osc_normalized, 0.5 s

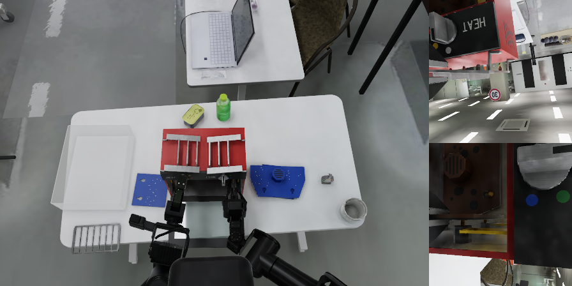R 483 -87 139, 99 -4 -13, -4 -100 0, 6. L 434 81 313, 98 -22 -2, -2 -14 99, 12. Camera 49 -25 1329, 45 0 -89, -5 -100 -2

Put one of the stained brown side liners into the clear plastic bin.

[0.001, 0.047, -0.001, 0.000, 0.000, 0.000, 1.00, -0.004, 0.006, -0.007, 0.000, 0.000, 0.000, 0.79]
